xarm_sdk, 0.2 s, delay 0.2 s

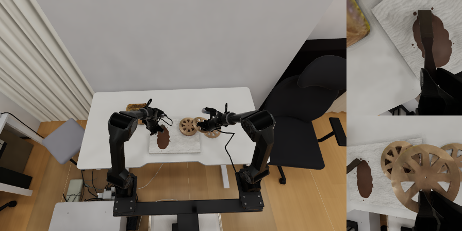R 311 -129 151, 25 29 -93, -4 -95 -31, 14. L 317 175 127, -2 1 -100, -54 -84 0, 19. Camera -189 45 1166, 51 1 -86, -3 -100 -3
right.set_servo_cartesian([310.9, -128.9, 151.2, -161.7, -12.8, -6.9])
right.set_gripper_position(121)
left.set_servo_cartesian([316.6, 175.1, 126.9, 179.8, 1.3, -33.0])
left.set_gripper_position(165)

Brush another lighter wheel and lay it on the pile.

right.set_servo_cartesian([296.4, -81.7, 184.5, -148.0, 2.4, -9.1])
right.set_gripper_position(0)
left.set_servo_cartesian([316.6, 175.1, 126.9, 179.7, 1.3, -32.9])
left.set_gripper_position(0)
